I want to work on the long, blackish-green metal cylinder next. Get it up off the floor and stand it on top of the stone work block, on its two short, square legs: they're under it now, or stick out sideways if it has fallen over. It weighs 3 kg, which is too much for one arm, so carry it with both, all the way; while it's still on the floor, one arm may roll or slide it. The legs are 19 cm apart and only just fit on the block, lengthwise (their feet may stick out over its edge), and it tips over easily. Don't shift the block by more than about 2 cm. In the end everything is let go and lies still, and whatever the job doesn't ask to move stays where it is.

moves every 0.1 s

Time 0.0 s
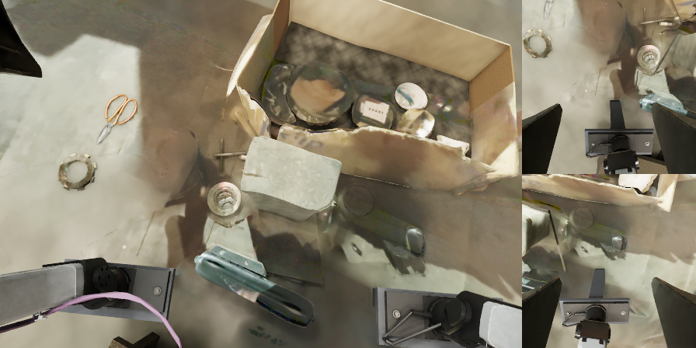C575 R589576288504589546600501490087 L414575306504587548600499493087

R493507500498499500500 L502508499498499499500
R486515499496497501500 L504515498496499499500
R473526496494495500500 L508527496493497498500
R464530492494494500500 L512533494492496497500
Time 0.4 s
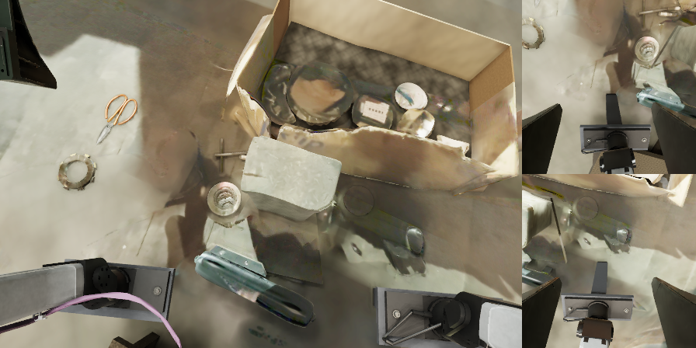C575 R583584288499592539600502496087 L415583305506591540600496495087

R452536479493491498500 L518542484489494496500
R446539470492490497500 L521547477488492496500
R445540460493488495500 L524547470487490497500
R447540456494488494500 L525546467487488498500
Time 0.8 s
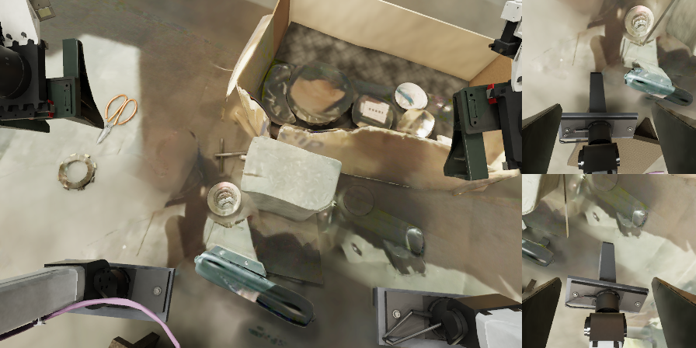C575 R563600277496597525599500516087 L422602296508597522600492502087

R451540453496486493500 L525545465488486499500
R453541453498485492500 L525544465489485500500
R454544455501482492500 L525545466489483501500
R453546457503481492500 L525547468489482502500
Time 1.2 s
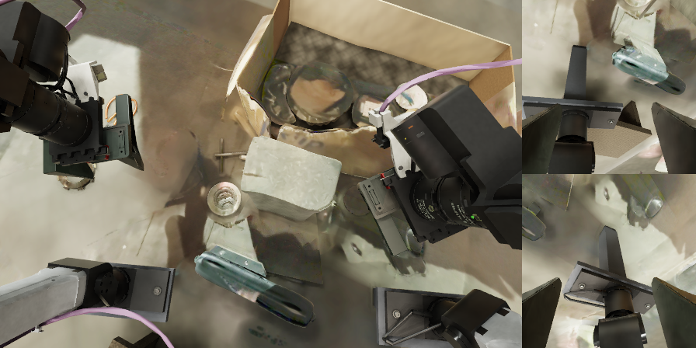C575 R544616260498598518590494543087 L431619284506600506599493514087

R452547461505481492500 L525550472490480504500
R450548464506481493500 L525552475491479506500
R450553466507482493500 L524554479492479508500
R452554466508483494500 L523558481491479509500
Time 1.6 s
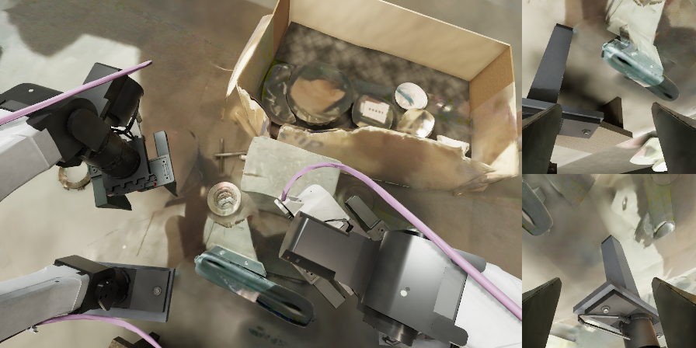C575 R524634246498598522573487568087 L440638275500600495595501530087

R455556467508485495500 L521560482492480510500
R458558467508485496500 L519561483494481511500
R463562467508486497500 L516561483496482511500
R468565466508487498500 L513562482497483511500
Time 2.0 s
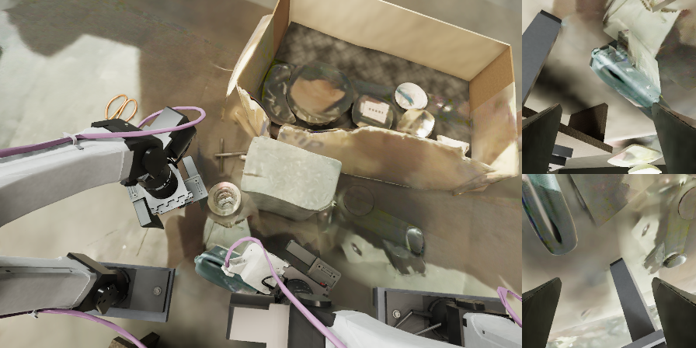C575 R508656232494596527556481581087 L447660270492599488589512543087

R476561471508489498500 L508556482498485511500
R483557475507491498500 L504551482498486510500
R487548482506493499500 L501542485500489509500
R488541485506494501500 L499535486500491508500
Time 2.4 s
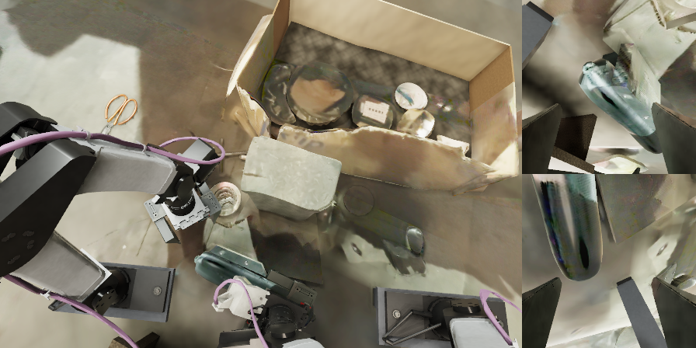C575 R504677223495595530544476586087 L449677264486598483582521553087

R487529490505496502500 L498526490501493506500
R486521492504497503500 L498520493501494505500
R485510497503499504500 L498512497501496504500
R486502499503499504500 L498506499501498503500
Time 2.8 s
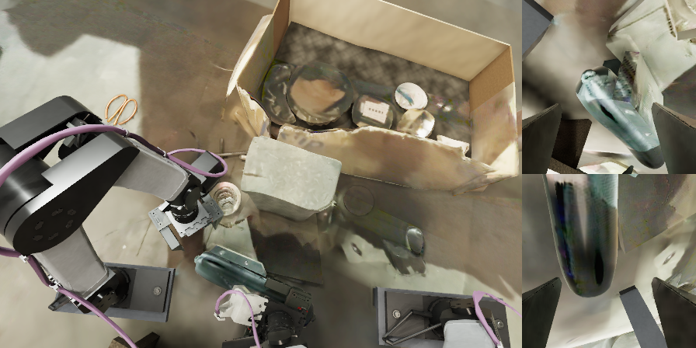C575 R503684220494595531540474588087 L448683261483597482578525557087

R487498500503500504500 L499503501
R487498500503500504500 L500502502
R487498500502500504500 L499502501
R487498500502500504500 L499502502
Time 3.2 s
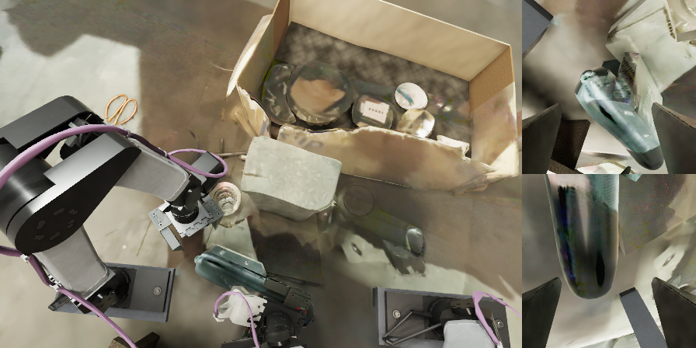C575 R502684220493594532541474587087 L449683261482597482578525558087

R490499500502500503500 L499501501
R495500501
hold
hold
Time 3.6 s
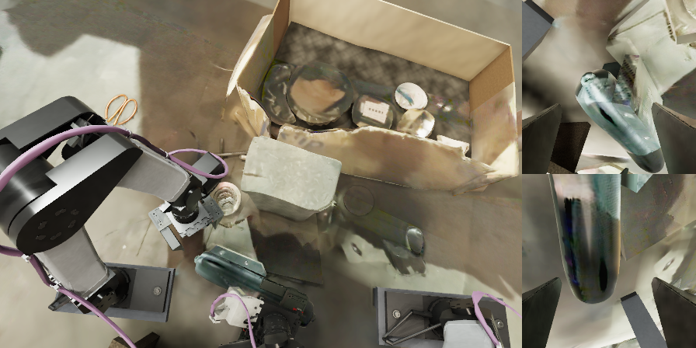C575 R500684220491594534541473587087 L448684261481597483578525558087

hold
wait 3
R498505497
R495510495
R493518494
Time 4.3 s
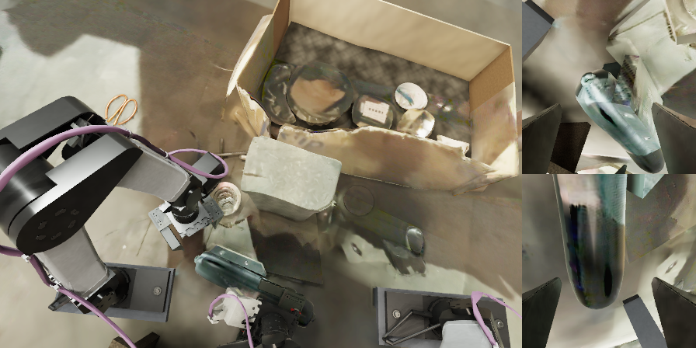C575 R499686220490594534541473587087 L448684261481597483578525558087

R492524494500501500500
R494529500
R497529506
R501520507
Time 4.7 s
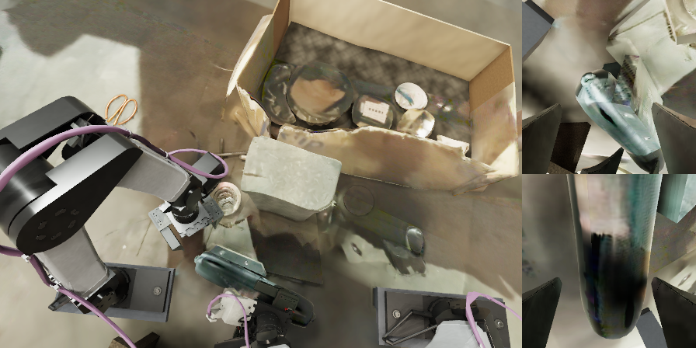C575 R496696219490594534542473587087 L448684261481597483578525558087

R501516508
R499513509
R499514510
R502512509
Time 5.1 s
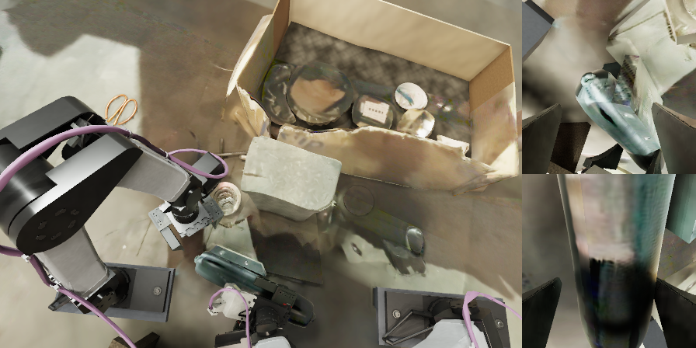C575 R495701221490594534543474586087 L448684261481597483578525558087

R502510508
R501508507
R501508506
R501508506
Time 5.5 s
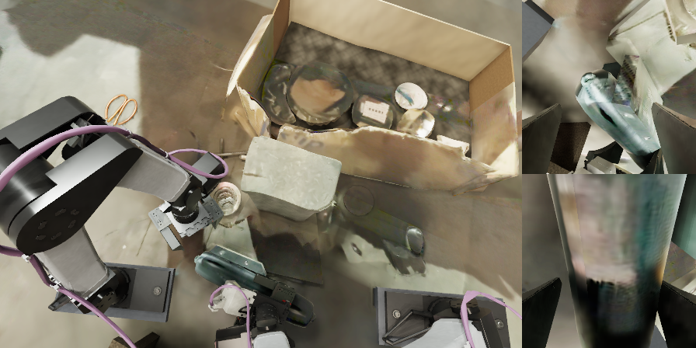C575 R495704222490594534543474586087 L448684261481597483578525558087

R502508507
R502505506
R503503505
R502501504
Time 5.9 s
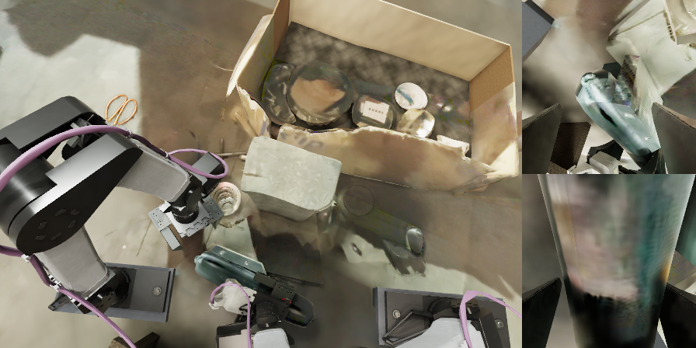C575 R495705222490594534543473586087 L448684261481597483578525558087

R502500503
R502500503
R502501503
R502501503
R502500502
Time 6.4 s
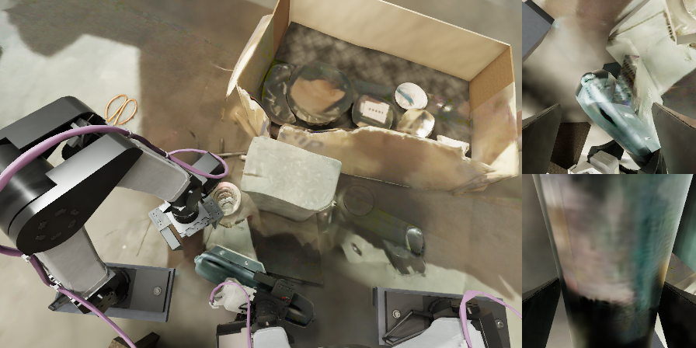C575 R495705223490594534542473587087 L448684261481597483578525558087

hold
hold
hold
R502500500
R503499501
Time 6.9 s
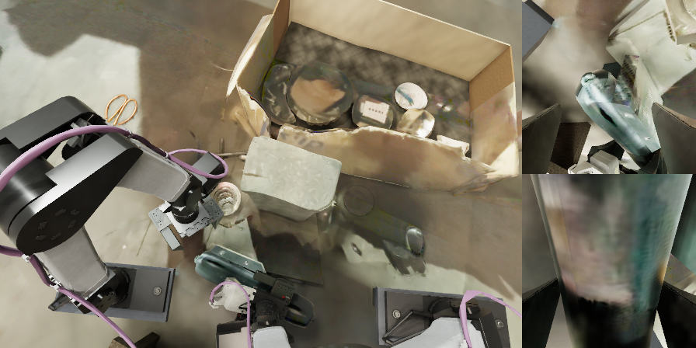C575 R495705223490594534542473587087 L448684261481597483578525558087

R503499501500500499460
R503499501500500499460
R503499500499500500460
R501500497498500500460
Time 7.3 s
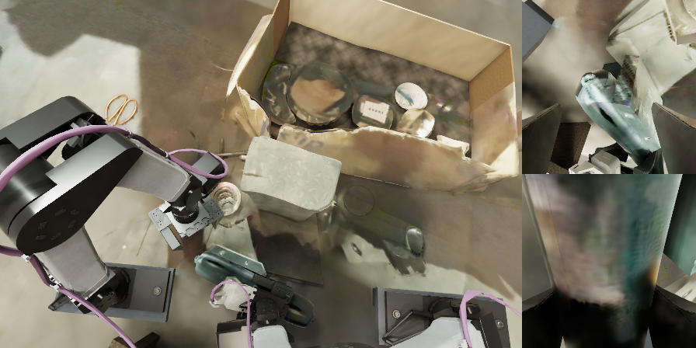C575 R496705224491593535541471587065 L448684261481597483578525558087

R502500497498500500460
R501500497498500500460
R502500497
R502500497
R502500498
R502500498
R502500498
R502499498
R502500498
R502500498
R502500498
R502500498
R502500498
R502499498
R502499498
R500497499498500499490 L500501500
R499495499498500498490
R495490500497501496490 L500502499500501500500
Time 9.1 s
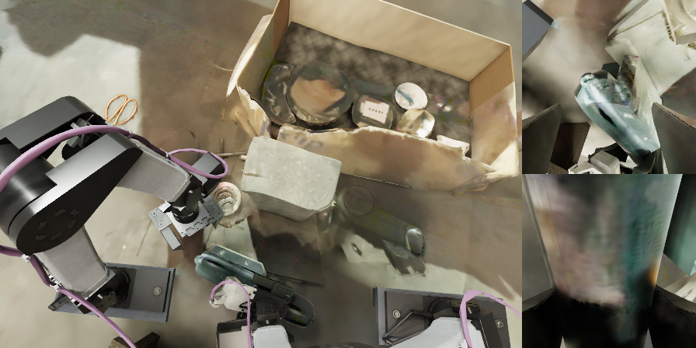C575 R496705224492594534541472587065 L448684261481597483578525558087

R489485501496501495490 L500503497
R485485495497506496490 L500504496
R481485490500509499490 L499505494500502501500
R476486487503513502490 L498506494
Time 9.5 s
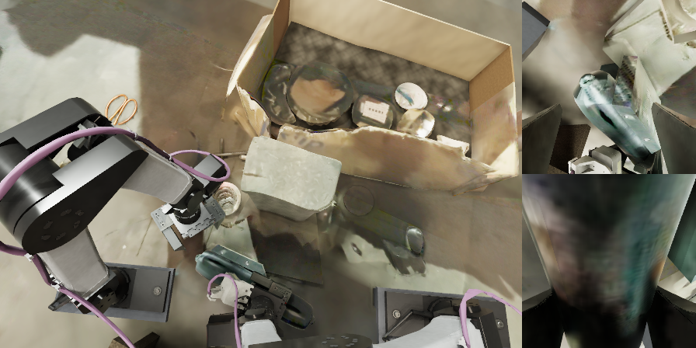C575 R496704222503596527544474586065 L449685261482597485579524556087

R473487484504516504490 L498506494
R470488482505518505490 L497506494499501501500
R469488482504519506490 L498506494
R467489482504520507490 L498506494499501501500
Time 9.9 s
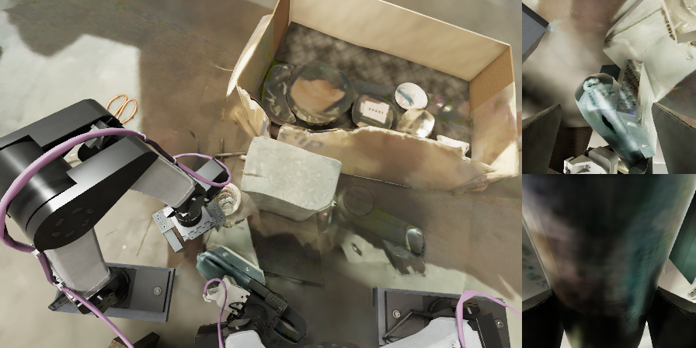C575 R493704216510596526556472578065 L449687260482597485580524555087

R465489483505520508490 L498506495
R463490485506521508490 L498505495500501501500
R461490487506520509490 L499504495
R464491492507517509490 L498503496
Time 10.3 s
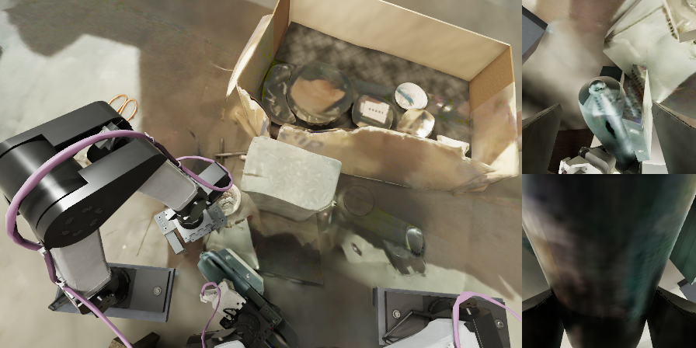C575 R490704211517595525567471569065 L450688259482597486581523553087

R465493494508515510490 L498502497
R466495495508513511490 L497502497
R466496496509513512490 L498502498
R468496497509513511490 L498502498
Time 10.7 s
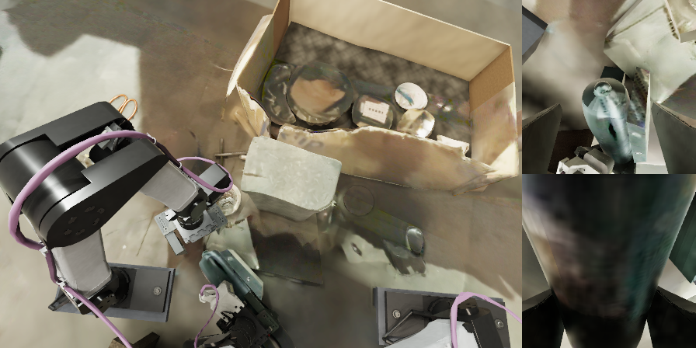C575 R489704208519595525571469563065 L450688259481597486581524553087

R470499497510511512490 L498501498
R472502498511510513490 L498501499
R474504498511509514490
R474504498509509513490
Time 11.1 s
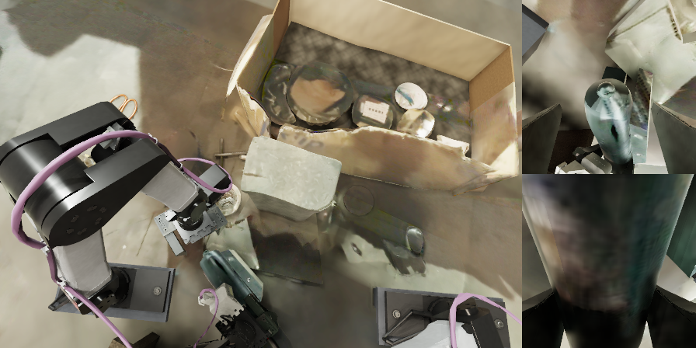C575 R488704208518593530572466560065 L449689258481597485581524554087

R474504497507509512490
R474503497505509512490
R474504496505510512490
R474504496504510512490
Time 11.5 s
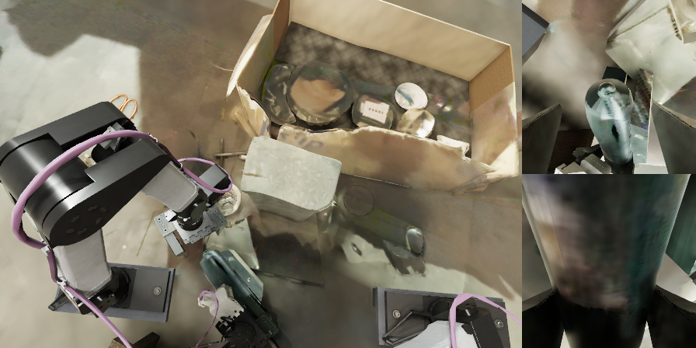C575 R488704208518593532572465560065 L449689258481597485581524554087

R474504496504510512490
R474503496504510512490
R474503496504510512490
R474504496504510512490
R474504496504510512490
R474504496504510512490
R474503496504510512490
R474504496504510512490
R474504496504510512490
R500500500500500500490
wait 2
R499500498
R499501498 L501504497500499500500
L501508494500498500500
L502515487500494501500
L504519481499491501500
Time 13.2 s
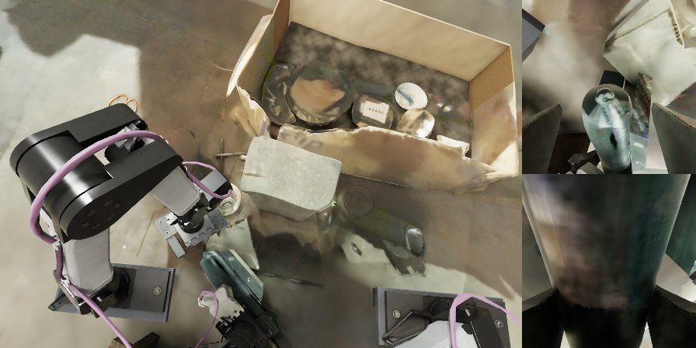C575 R488704209518593532572465560065 L449693257481597487580523556087

L504522479499491500500
L504521481499493499500
L504514486499495498500
L504512488499496498500
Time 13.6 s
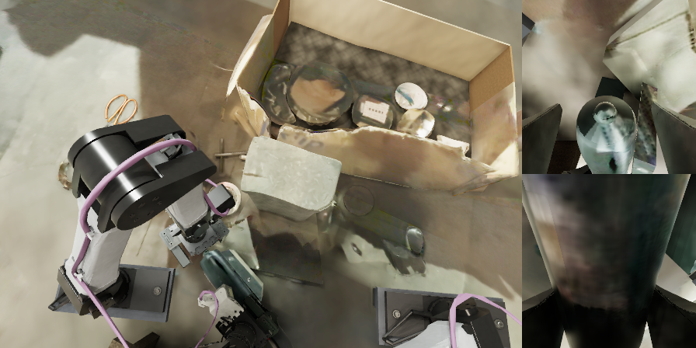C575 R488704209518593532572465560065 L450700253482598488577522561087

L506511490499497497500
L504511488498498498500
L503509489497499499500
L503507491
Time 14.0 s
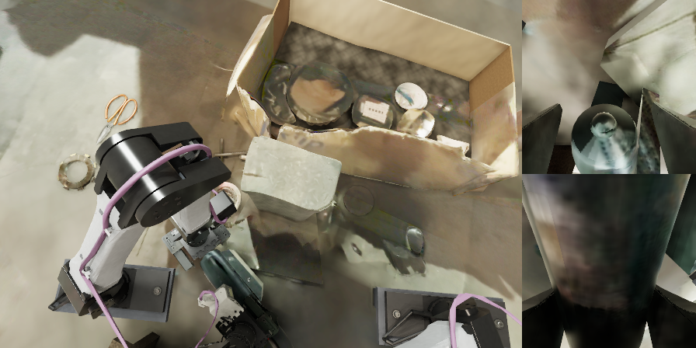C575 R488704209518593532572465560065 L450704251482598488576521562087

L505506492
L507507494499499497500
L508507494499499497500
L507506494499499497500
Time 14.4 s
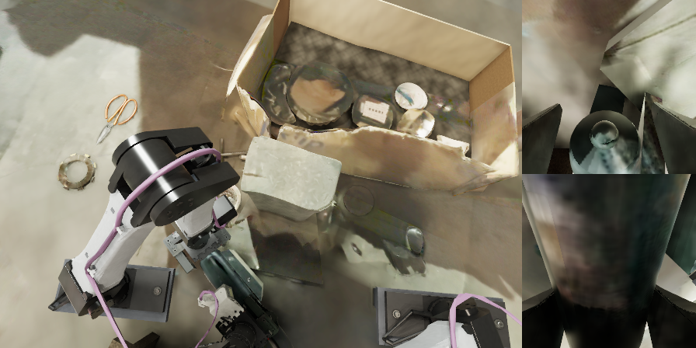C575 R488704209518593532572465560065 L450706250483598489576520562087

L506503495
L505501496
L504499496
L504499496
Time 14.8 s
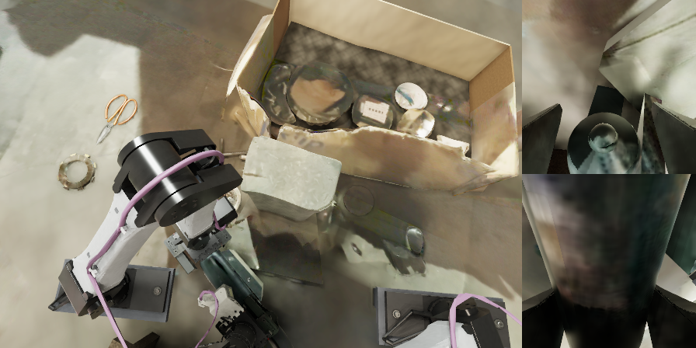C575 R488704209518593532572465560065 L451707250484598489576519562087

L504499496
L504499496
L504499497
L503500498
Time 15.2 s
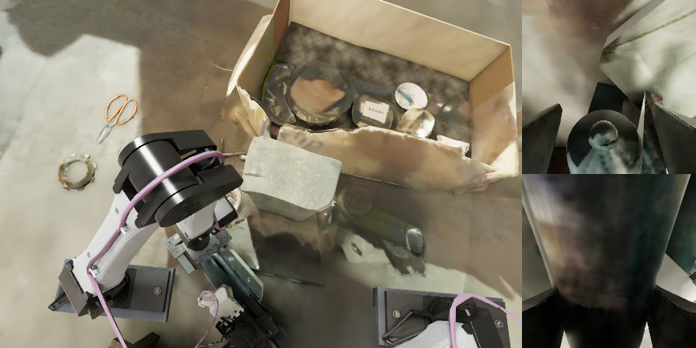C575 R488704209518593532572465560065 L451707249485598488576519562087

L502500499
hold
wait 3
L500500500
L500500498
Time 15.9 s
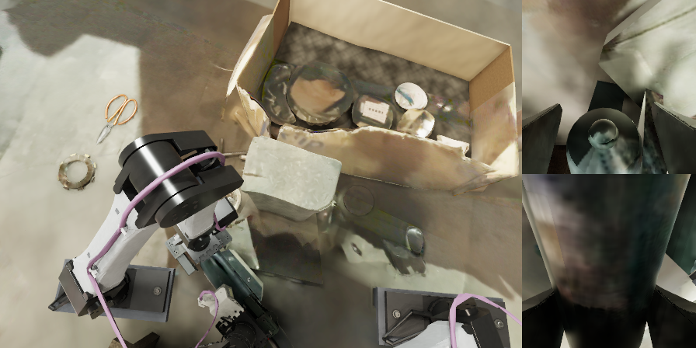C575 R488704209518593532572465560065 L452707248486598487576519562087

L499500498500500501460
L499500498500500501460
L499500500500500500460
L500500500500500500460
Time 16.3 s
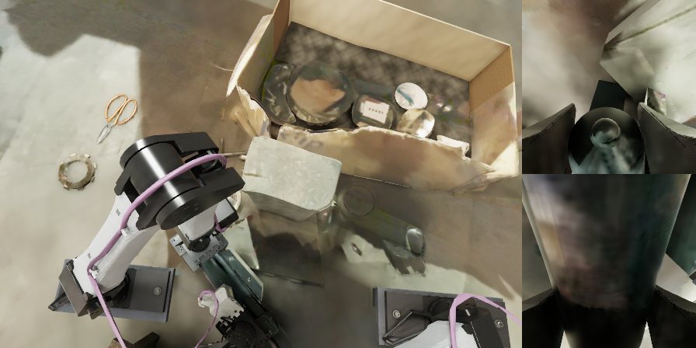C575 R488704209518593532572465560065 L452707248485598487576520562060

L499500500500500500460
L499500500500500500460
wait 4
R498498500
R498496500
R498493501 L499499499
R498491501 L499497498
R498487501 L498494497
R498483501 L498491496
R498479500 L497487495
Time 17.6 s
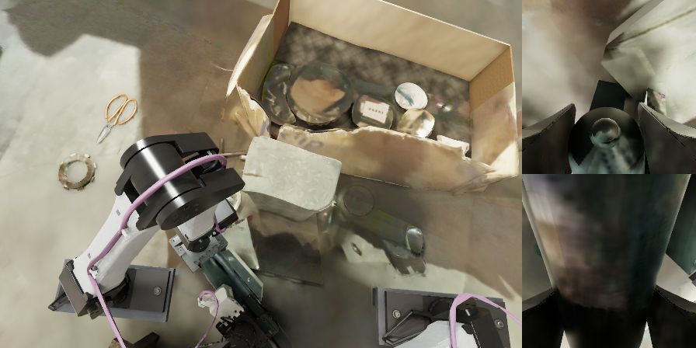C575 R488704209517593532572466561065 L451706248485598488576520562060

R497475500 L499483496
R496471499 L500479497
R496468500 L501477499
R496465500 L502478501
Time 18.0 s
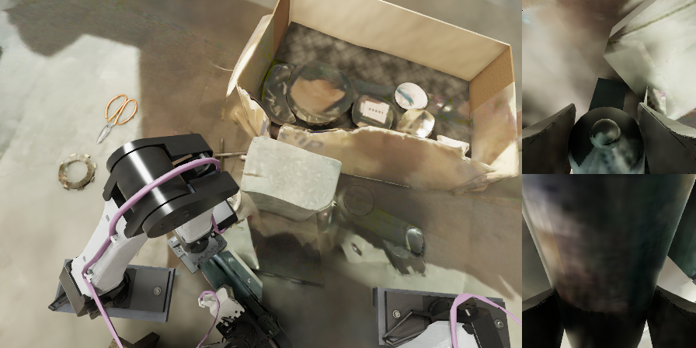C575 R488703209517593532572466560065 L451703248485598489575519563060

R497463501 L502480502
R498463501 L503481503
R499462502 L505482502498503498490
R498462501 L505484502498503498490
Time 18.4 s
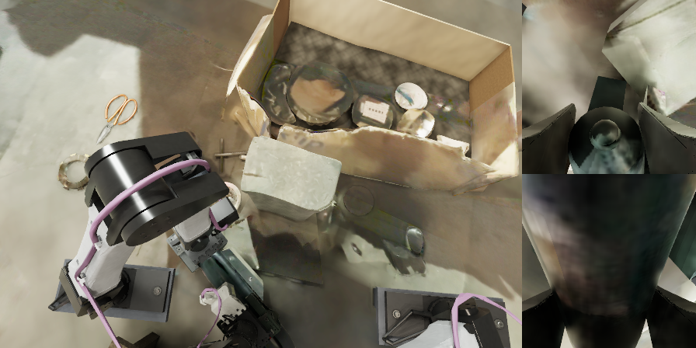C575 R489702210517593532573467559065 L452700249484598490574519564060

R500464501 L507486503498503498490
R499466501 L506488503498503498490
R497467500 L504490502498503498490
R496467498 L503490500498503498490
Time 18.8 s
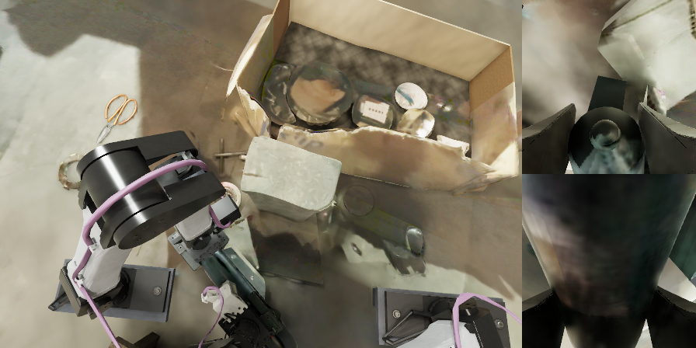C575 R490701210517593532574466559065 L453699250484598490574519564060

R495467498 L502490499498503498490
R495466498 L502490499498503498490
R494468498 L501491499498503498490
R493472498 L499493499498503499490
R490479499501498503490 L497497499
